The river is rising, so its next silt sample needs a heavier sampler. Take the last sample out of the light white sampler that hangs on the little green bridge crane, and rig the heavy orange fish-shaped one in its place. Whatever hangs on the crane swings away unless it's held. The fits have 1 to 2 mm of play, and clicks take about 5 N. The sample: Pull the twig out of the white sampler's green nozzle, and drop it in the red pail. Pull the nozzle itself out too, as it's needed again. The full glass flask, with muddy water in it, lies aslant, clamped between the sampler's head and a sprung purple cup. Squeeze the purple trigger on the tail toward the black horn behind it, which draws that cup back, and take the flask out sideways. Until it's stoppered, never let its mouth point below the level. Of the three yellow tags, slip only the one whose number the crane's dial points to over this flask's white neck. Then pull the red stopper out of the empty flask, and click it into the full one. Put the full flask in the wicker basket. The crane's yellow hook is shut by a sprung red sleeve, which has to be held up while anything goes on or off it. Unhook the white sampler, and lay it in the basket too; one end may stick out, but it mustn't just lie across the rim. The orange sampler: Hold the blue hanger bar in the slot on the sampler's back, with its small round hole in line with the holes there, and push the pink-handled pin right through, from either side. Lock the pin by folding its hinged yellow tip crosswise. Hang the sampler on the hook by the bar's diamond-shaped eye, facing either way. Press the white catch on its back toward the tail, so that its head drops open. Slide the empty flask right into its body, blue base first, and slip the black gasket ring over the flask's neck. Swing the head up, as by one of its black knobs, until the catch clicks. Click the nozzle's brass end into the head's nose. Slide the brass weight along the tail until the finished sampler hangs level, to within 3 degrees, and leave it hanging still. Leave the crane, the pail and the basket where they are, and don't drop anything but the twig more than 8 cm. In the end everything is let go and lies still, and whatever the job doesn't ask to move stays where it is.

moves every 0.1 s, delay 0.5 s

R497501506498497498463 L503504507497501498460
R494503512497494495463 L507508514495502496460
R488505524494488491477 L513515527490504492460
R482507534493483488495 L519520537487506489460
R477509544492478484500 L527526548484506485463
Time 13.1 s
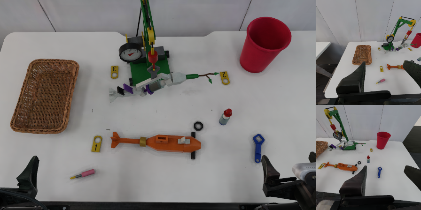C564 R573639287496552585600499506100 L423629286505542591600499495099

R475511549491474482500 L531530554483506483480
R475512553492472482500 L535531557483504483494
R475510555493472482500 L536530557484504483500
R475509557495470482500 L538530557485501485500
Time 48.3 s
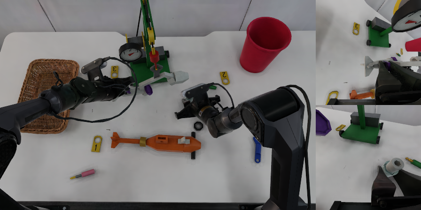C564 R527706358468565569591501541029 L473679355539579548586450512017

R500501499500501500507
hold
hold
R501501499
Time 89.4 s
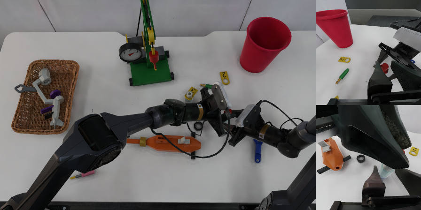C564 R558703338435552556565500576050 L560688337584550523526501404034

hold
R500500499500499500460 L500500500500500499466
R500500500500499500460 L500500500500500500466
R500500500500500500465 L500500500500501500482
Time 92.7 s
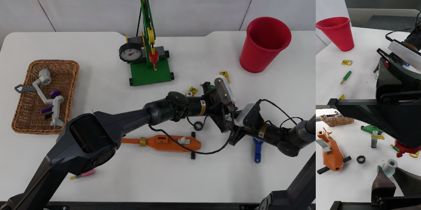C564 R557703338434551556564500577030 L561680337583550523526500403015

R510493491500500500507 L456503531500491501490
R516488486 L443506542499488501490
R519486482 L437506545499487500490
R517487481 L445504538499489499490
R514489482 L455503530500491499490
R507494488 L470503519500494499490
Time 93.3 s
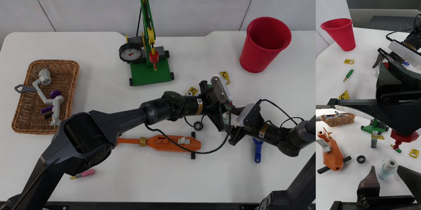C564 R558702338434551556564499577062 L556678339583550525529501404015

R503497492 L481504511500497499490
R500499495 L490508506
R500500497 L493511503
R500500497 L496510502
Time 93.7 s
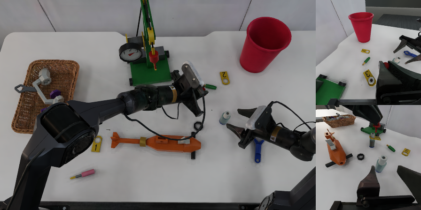C564 R564698334434550557564498576062 L537679353577552537543501410015

R500500497 L497510500
R500500497 L497510500
L496509500
L496509500
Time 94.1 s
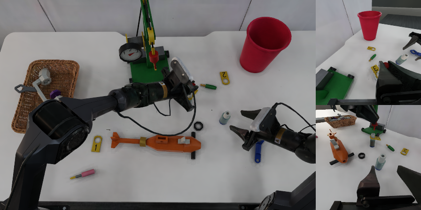C564 R566696333434550556564498577062 L531680357575551541547502412015

L497509500
L497507500
L498504500
hold
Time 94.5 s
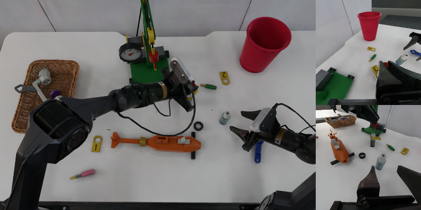C564 R566696332434550556564499577062 L531680357576550541547502412015

hold
hold
hold
L499501499
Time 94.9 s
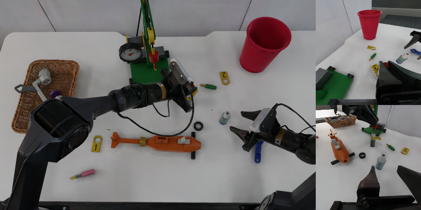C564 R566696332434550556564499577062 L530682357576551540547501411015

L498502498
L498503499
L499503500
hold
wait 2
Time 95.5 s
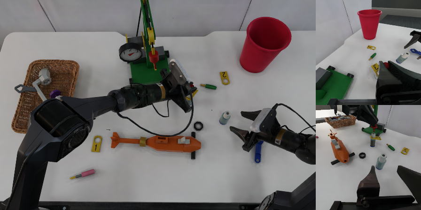C564 R566696332434550556564499577062 L530683357576551540546500411015

hold
hold
hold
L500500501
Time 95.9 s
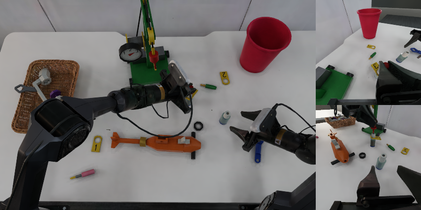C564 R566696332434550556564499577062 L530683356576551540546501411015

L500501502
L500502501
L501503501
L501502501
L501504501
L501505501
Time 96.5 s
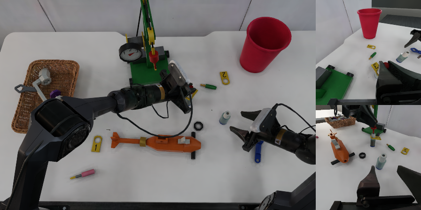C564 R566696332434550556564499577062 L529684357576551540546501411015

L501505501
L501506500
L500506499500500501490
L499505499
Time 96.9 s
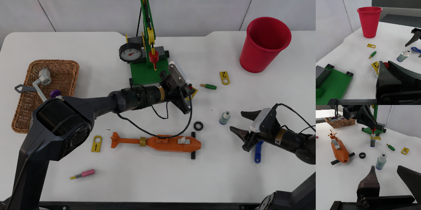C564 R566696332434550556564499577062 L529685357576551540546500411015

L498507498499500501490
L497509498499500502490
L498510498
L497513497498500503490
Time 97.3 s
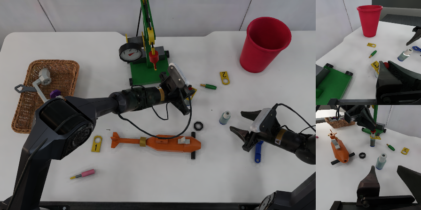C564 R566696332434550556564499577062 L529687357576551540546500411015

L496515496498500503490
L495516496497499504490
L495519496497499504490
L493521496497499505490
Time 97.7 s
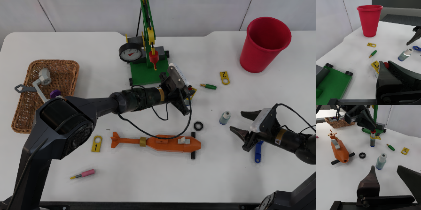C564 R566696332434550556564499577062 L529688357576551540546501411015

L493522496497499505490
L492523495497500506490
L492523495497500506490
L492523495497499506490
L492526494497500507490
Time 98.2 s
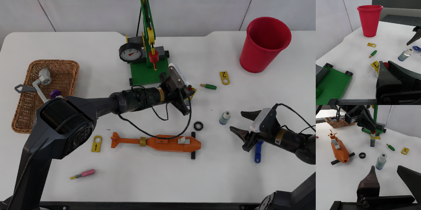C564 R566696332434550556564499577062 L529688357576551540547500412015

L491528494496500507490
L490529494496499507490
L489532493496499508490
L488535493496499509490
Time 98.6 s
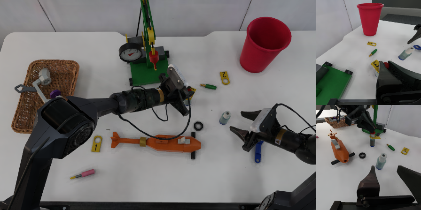C564 R566696332434550556564499577062 L529689357576552540547500412015

L488536492495499509490
L488535492495499509490
L488535492495499509490
L488535492495499509490
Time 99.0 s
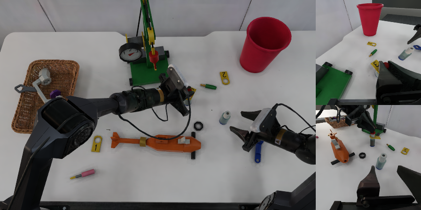C564 R566696332434550556564499577062 L529689357576551540547500412015

L488535492495499509490
L487535492495499509490
L487535492495499509490
L487535492495499509490
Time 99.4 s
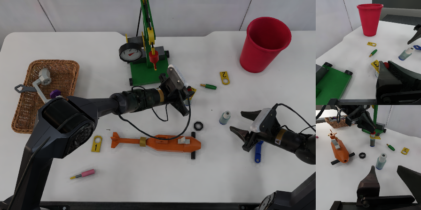C564 R566696332434550556564499577062 L529689357576551540547500412015

L487535493495499509490
R501502500498503497500 L489526493495499508490
R502503500495506495500 L491516494496499507490
R505507500491511491500 L493504496497499505490
R507509500487516489500 L496491497498499503490
R510511499484521486500 L497481496499498503490
R513512497481524484500 L499471494500496504490
